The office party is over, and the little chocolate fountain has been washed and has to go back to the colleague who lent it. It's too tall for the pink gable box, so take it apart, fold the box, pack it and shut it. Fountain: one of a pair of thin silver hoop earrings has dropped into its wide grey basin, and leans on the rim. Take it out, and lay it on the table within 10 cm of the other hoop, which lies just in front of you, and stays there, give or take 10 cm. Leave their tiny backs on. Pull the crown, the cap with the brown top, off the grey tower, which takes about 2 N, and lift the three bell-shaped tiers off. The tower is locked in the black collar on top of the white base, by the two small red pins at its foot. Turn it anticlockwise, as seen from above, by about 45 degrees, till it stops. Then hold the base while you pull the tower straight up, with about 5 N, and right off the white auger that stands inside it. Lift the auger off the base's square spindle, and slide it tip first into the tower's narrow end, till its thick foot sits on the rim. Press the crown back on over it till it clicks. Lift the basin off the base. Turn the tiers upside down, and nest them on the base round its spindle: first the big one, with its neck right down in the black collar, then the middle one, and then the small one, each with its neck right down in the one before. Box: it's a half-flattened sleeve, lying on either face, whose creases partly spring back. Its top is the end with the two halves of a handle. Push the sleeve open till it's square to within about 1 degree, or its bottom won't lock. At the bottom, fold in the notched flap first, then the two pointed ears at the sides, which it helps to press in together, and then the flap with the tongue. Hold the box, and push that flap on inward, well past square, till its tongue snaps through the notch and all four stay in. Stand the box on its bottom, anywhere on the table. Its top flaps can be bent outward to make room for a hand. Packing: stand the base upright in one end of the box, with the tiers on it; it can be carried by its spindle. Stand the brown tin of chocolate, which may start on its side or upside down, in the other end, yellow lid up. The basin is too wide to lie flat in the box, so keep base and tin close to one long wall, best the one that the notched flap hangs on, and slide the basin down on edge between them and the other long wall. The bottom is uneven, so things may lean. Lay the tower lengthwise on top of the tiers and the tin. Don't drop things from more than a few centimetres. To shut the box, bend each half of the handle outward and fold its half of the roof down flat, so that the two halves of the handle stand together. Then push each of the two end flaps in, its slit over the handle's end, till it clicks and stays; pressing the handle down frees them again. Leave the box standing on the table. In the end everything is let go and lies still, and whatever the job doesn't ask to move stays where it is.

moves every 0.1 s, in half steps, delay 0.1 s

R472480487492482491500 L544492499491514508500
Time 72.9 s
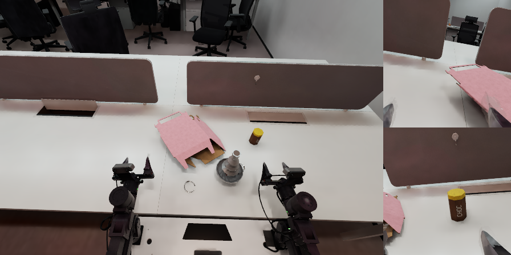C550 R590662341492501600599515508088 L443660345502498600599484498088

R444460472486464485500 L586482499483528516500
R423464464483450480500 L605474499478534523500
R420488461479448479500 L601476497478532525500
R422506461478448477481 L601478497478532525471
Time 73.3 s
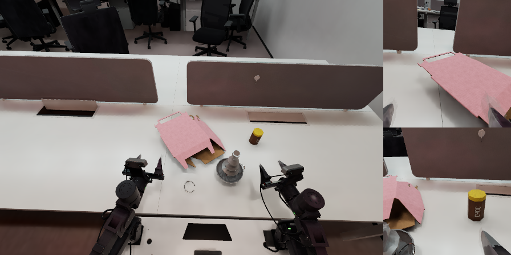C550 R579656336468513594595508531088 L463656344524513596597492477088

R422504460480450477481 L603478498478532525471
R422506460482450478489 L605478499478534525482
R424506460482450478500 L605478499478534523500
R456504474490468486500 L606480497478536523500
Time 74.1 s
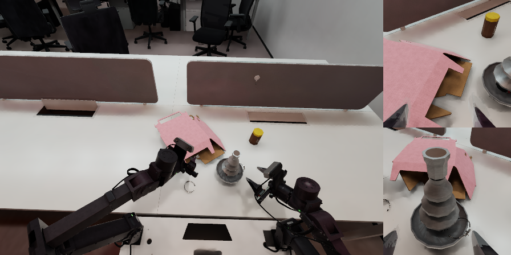C550 R562658328440534573577501563070 L507647344555552566574506433060

R500496500 L608482489477540522500
R500496500 L606482488476540524500
L604482488476540524500
L602482487476540524500
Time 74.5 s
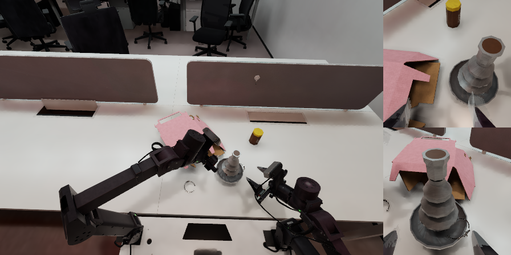C550 R563657328441534573578500563070 L525643344559566545558504419060

L601482485476540524500
L559492485485526516500
L517502486491512508500
L495500494
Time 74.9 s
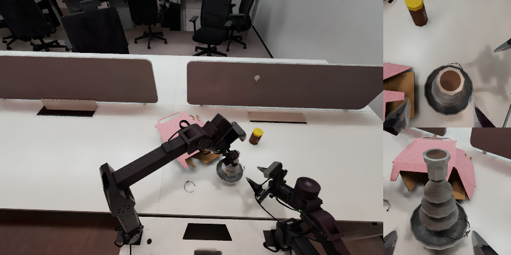C550 R562657328440534573577500564070 L538641342558577528543500410060

L499496498
hold
hold
L514512502500524500500
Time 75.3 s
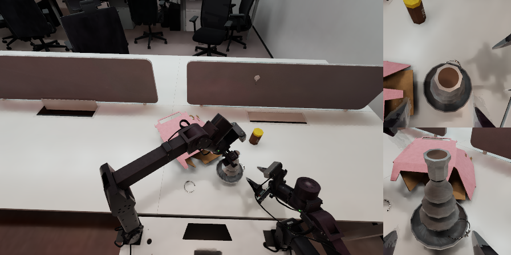C550 R562657328440534573577500564070 L538641342558577527543500410060

L529526507500546500500
L537538509500546500500
L538540505502534501500
L537532503502518499500
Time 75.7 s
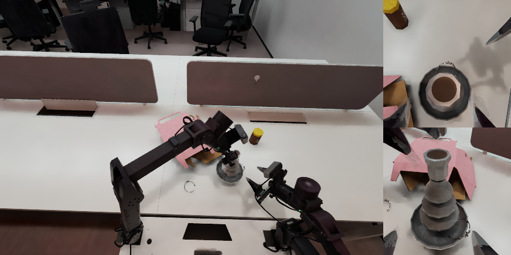C550 R562657327440534573577500564070 L544648344562578512521499402060

L536528505503508497500
L523512501
L511504499
L504498501501500498464
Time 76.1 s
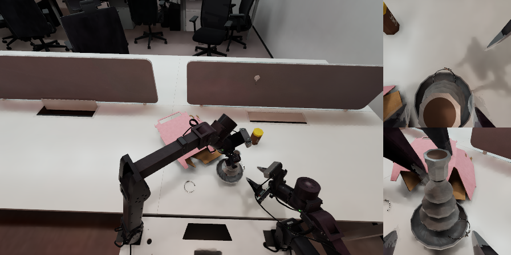C550 R562657327440534573577500564070 L548651344563577511517500402060

L504498501501500498464
L502500501501500498476
L502498501501500498490
L502500501500500500490
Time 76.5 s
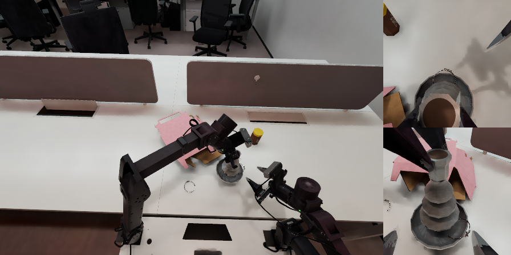C550 R562657327440534573577500564070 L548651344563577511517500402034

L500500500500500500490
hold
L500484500
L500470500
L487452500500496500490
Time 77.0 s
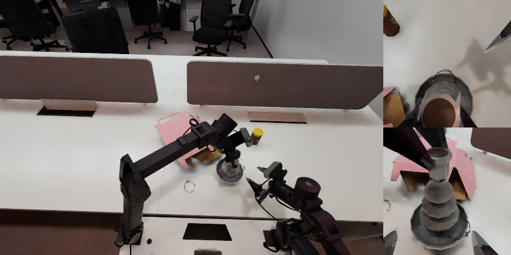C550 R562657327440534573577500564070 L548648344563577511517500402034

L477444501500492500490
L427468505498474501490
L383488508498460501490
L363510519499450502490
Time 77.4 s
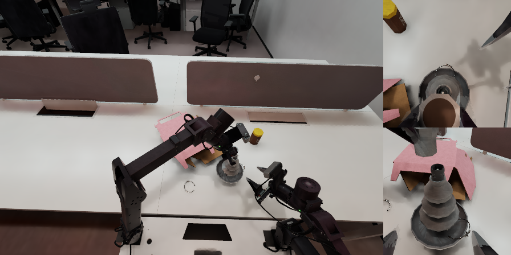C550 R562657327440534573577500564070 L536643344560578517529499404034

L370522521502448499490
L377542519502448499490
L381550520502448499490
L382554523502448499490
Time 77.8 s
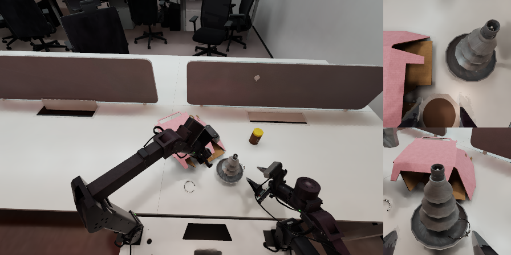C550 R562657327440534573577500564070 L508653346549579537561499421034

L380556522502448499490
L379554520502448499490
L379554520502448499490
L379556520502448499490
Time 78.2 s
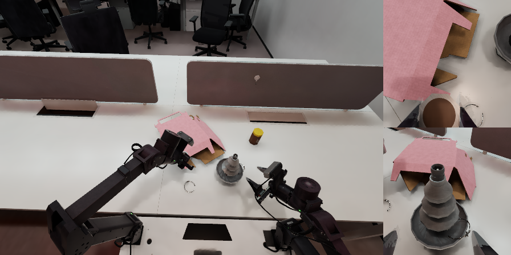C550 R562657327440534573577500564070 L487663348536579549581499441034

L378556517504450499490
L378556517504450499490
L378556517504450499490
L377556519504450499490
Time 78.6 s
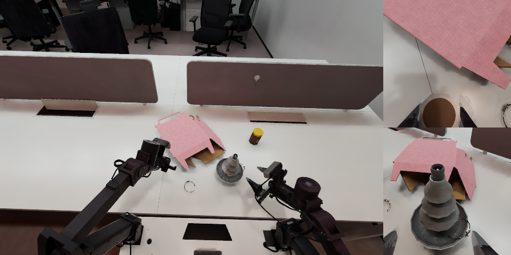C550 R562657327440534573577500564070 L464675350519579558596499470034

L376556516506450500490
L378554517506452500490
L378554517506452500490
L410550514506464500490
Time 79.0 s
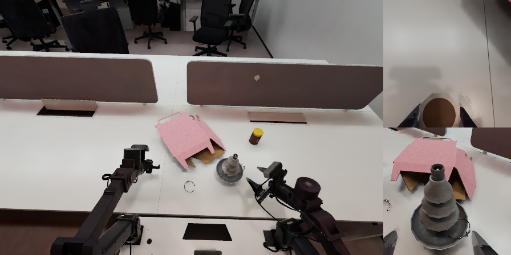C550 R562657327440534573577500564070 L438689352496578562600499507034

L440550511506478502490
L472544510504490501490
L487540509
L496520507
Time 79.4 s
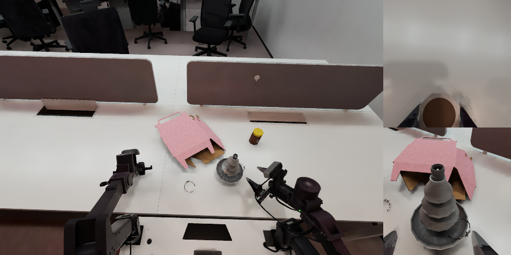C550 R562657327440534573577500564070 L433697352492578562599500513034

L496504505
L497500503
hold
hold
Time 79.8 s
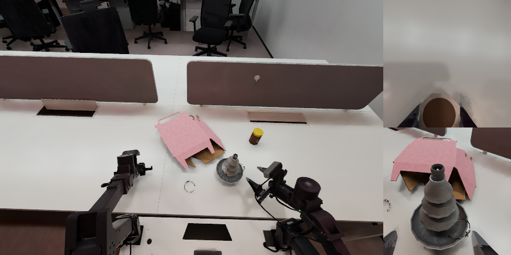C550 R562657327440534573577500564070 L433698353492577563599500514034

hold
hold
hold
R476510524499514502500 L500500500500500500526
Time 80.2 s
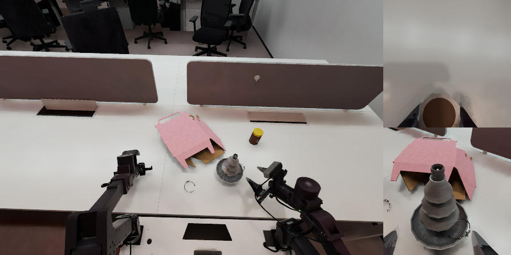C550 R562657327440534573577500564070 L433698353492577563599500514034

R454522549501526502500 L499500502500500500526
R449526570503542505500 L500500500500500500519
R456518576504548507500
R462508568506536508500 L500466492
